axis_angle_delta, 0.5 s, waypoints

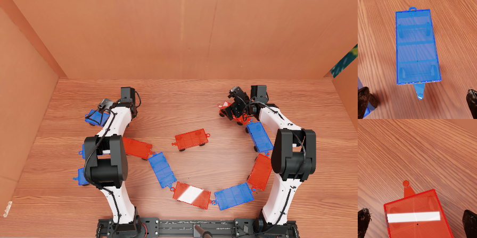R 541 -179 77, 54 48 -70, 67 -74 0, 97. L 451 385 104, 26 64 -73, 92 -39 -2, 97. Camera 17 54 890, 48 2 -88, 1 -100 -2

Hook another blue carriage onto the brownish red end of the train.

right position: -0.1 -0.1 0.0; rotation: 0.12 -0.98 -0.13 0.1; gripper: 9.8
left position: 1.7 4.4 -0.4; rotation: 0.02 -0.21 0.98 7.0; gripper: 9.8
